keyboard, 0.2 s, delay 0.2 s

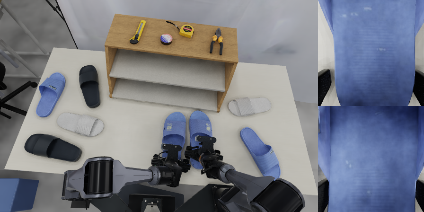R 217 876 173, 5 91 42, 99 0 -14, 99. L 76 873 130, 5 93 35, 99 -1 -14, 98. Camera 893, 3 91 42, 100 -3 0

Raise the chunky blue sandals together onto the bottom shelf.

R> a1 w2
